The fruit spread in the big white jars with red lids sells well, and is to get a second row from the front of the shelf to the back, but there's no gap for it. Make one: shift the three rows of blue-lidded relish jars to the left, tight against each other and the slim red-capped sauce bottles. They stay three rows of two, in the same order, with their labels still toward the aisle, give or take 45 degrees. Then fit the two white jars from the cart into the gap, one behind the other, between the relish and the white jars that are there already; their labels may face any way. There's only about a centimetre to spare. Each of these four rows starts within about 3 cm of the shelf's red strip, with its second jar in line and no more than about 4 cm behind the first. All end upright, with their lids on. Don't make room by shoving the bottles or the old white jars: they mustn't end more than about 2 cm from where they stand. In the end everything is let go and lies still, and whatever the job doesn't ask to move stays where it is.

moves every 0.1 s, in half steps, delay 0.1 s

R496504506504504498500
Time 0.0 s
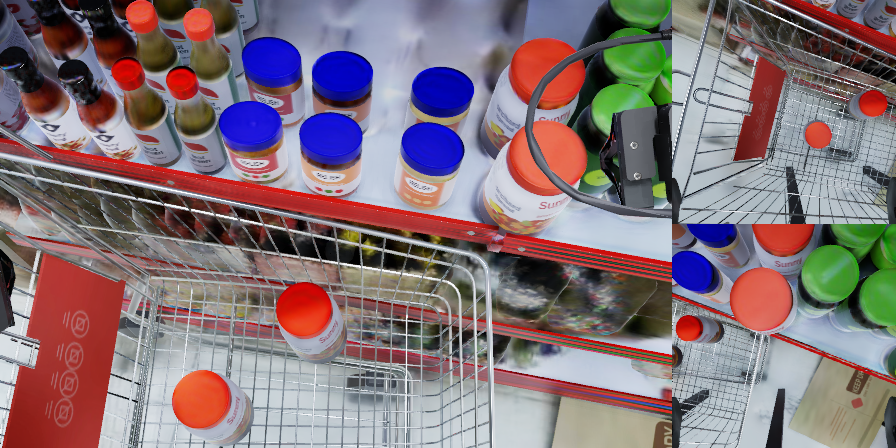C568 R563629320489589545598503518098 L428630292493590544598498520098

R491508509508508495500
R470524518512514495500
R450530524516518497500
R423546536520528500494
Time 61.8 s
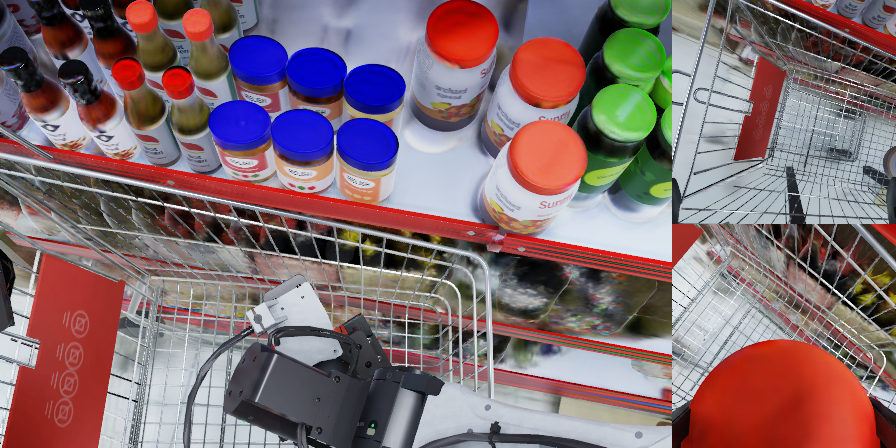C568 R494687294478583552588493547075 L428630292493590544598498520098

R609324591538602521490
R616332586539596517490
R616356586537578513490
R617376588535562509490
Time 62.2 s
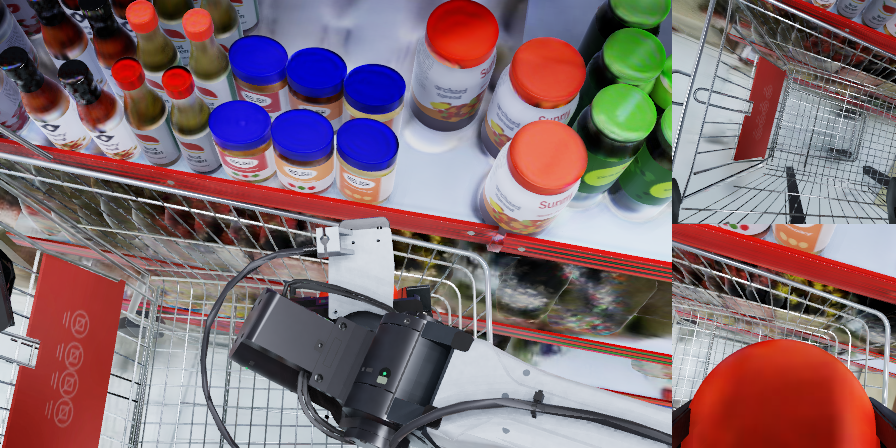C568 R507672304501580560600495505075 L428630292493590544598498520098

R600394582534540505490
R578402576534524503490
R549406562534512505490
R534408553536508505490
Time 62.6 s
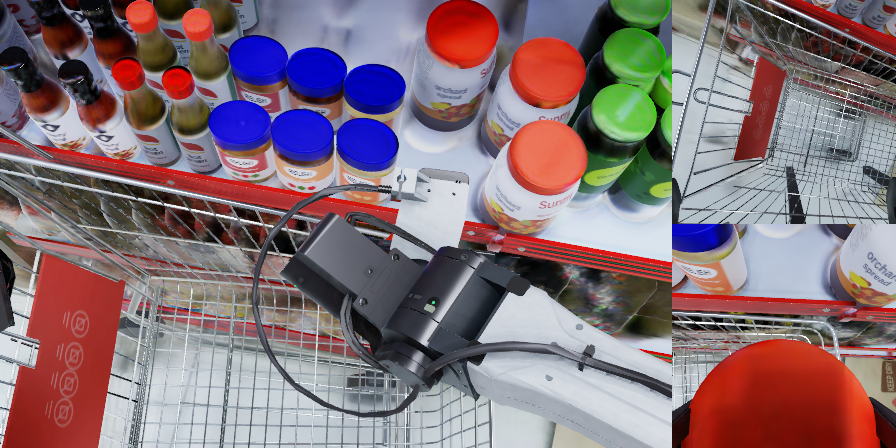C568 R521668312514580558599494484075 L428630292493590544598498520098

R521412544534504507490
R515416539534504507490
R513418535533506509490
R513420533533508509490
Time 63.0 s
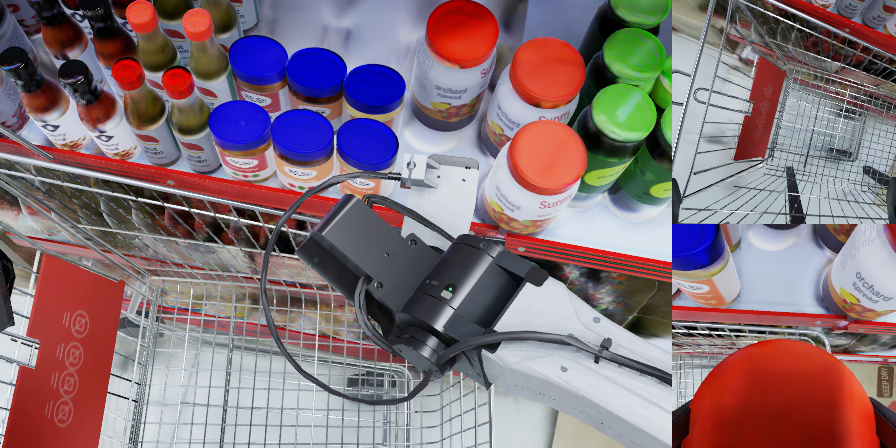C568 R522667314514579559599493485075 L428630292493590544598498520098

R514420531531508509490
R514420531531508509490
R514420531531508509490
R514420529531508509490
R514420529531508509490
R514420529531508509490
R514420529531508509490
R514420529531508509490
R512424529531508509490
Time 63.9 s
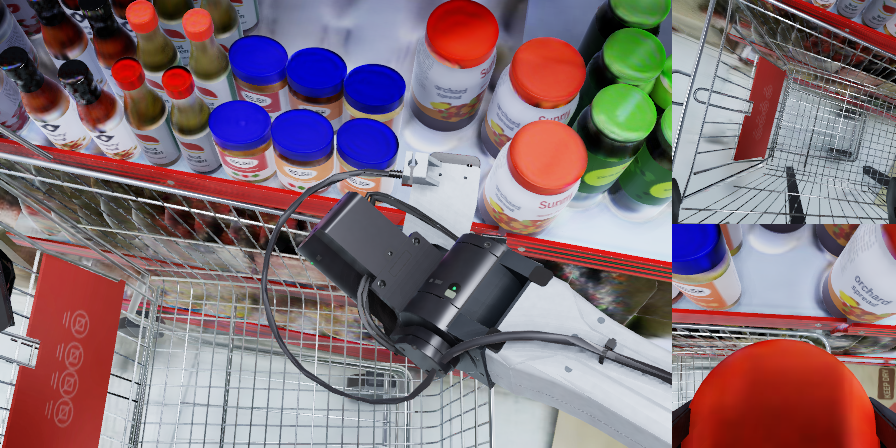C568 R522666315513579560599494486075 L428630292493590544598498520098

R510436529528508504490
R508452527524508502490
R508468523518506497490
R509472519516506497490
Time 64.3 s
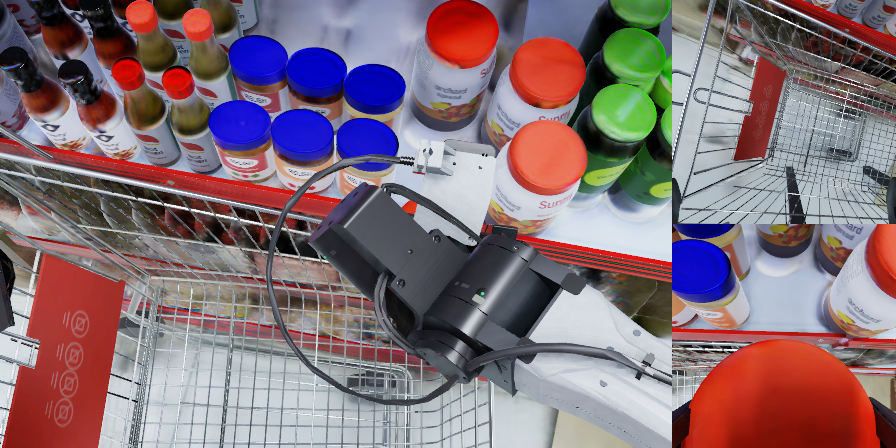C568 R523661316511576565599499485075 L428630292493590544598498520098

R509472519516506497490
R509472519516508499490
R509472519516508499490
R509472519516508499490
R509472519516508499490
R509472519516508499490
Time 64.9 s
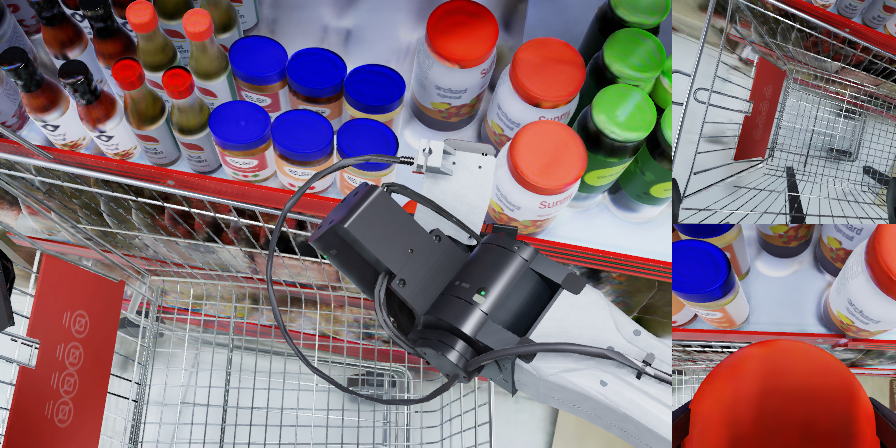C568 R523660316511575565599499485075 L428630292493590544598498520098

R507474517516506499490
R505476514514506499490
R501482510510504501490
R501486508506502500490
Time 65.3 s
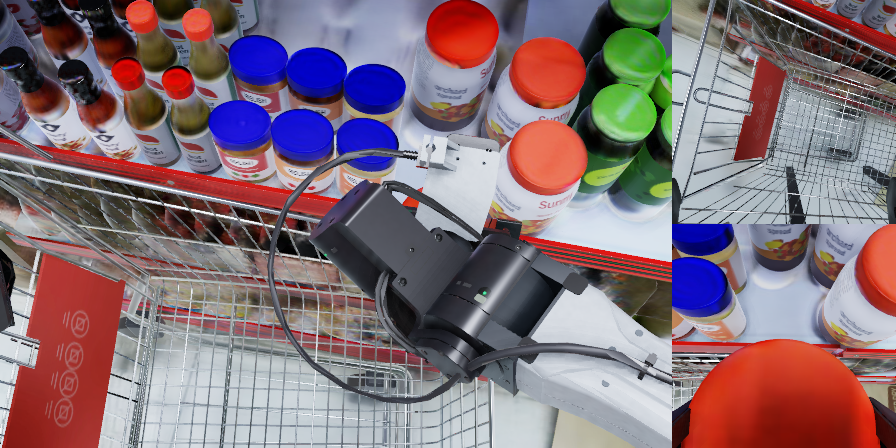C568 R524659317513573568599498483075 L428630292493590544598498520098

R500490506
R500490504
R500492504
R500492504
R499496518
R497498534
R495504562504498506490
R487510583501494510490
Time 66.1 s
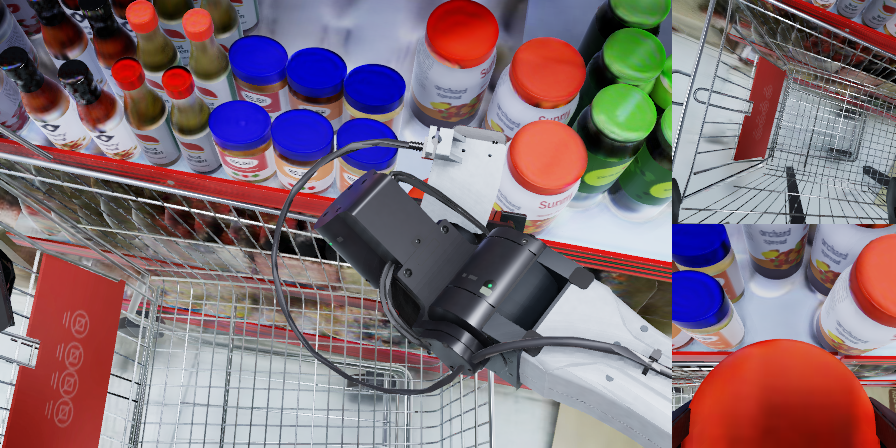C568 R525658320514571569598499481075 L428630292493590544598498520098

R482514597501492510490
R476514600501488510490
R470508600503484512490
R470504600505484512490
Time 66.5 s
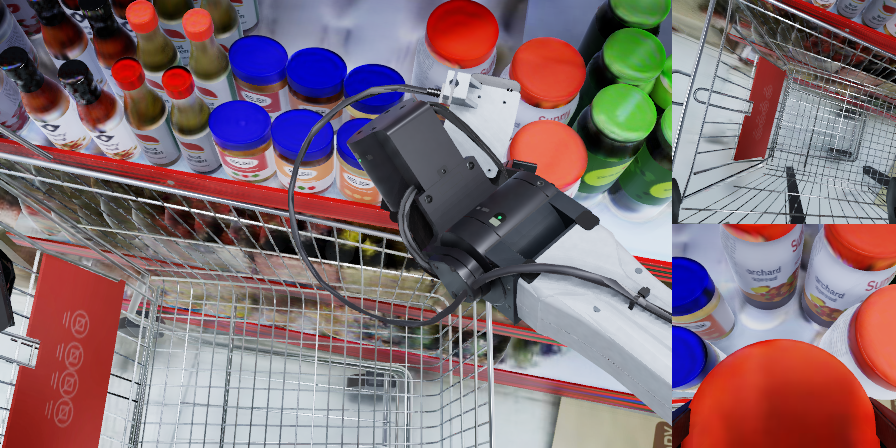C568 R529660333516571568598499478075 L428630292493590544598498520098

R472502602507484513490
R472502602507484513490
R471512584507484513490
R468520568507484513490
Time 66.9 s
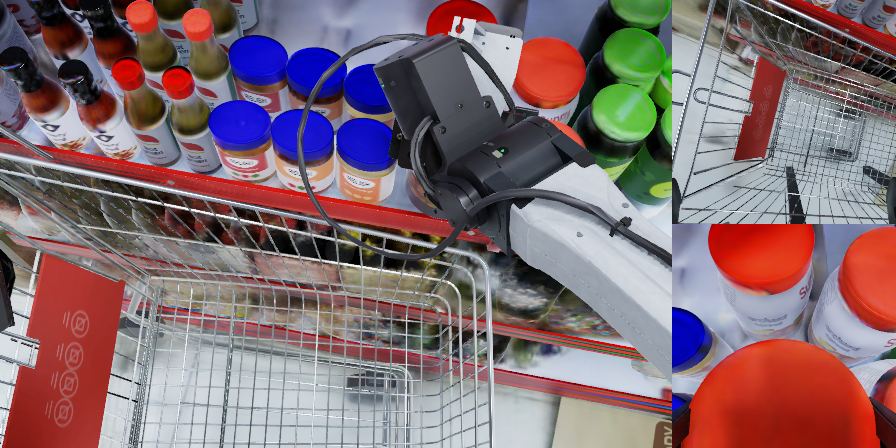C568 R531661347515571568598500479075 L428630292493590544598498520098

R465534539505484512490
R464548523503486512490
R465552515501486512490
R469556510499488512490
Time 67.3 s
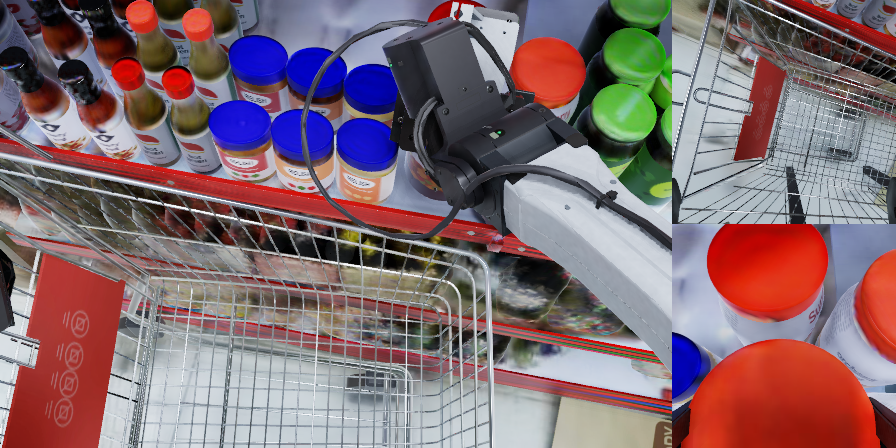C568 R531665352514570570598500481075 L428630292493590544598498520098

R472562502493488509490
R474562496491488507490
R477564490487488507490
R479578482482488505490
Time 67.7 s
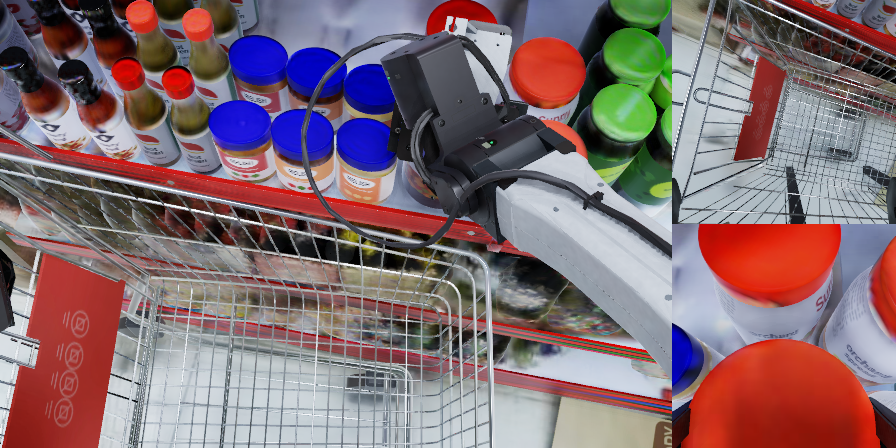C568 R530669352513571569598500482075 L428630292493590544598498520098

R480578480480488504515
R480576480480488504515
R480576480480488504512
R486586469474488500500
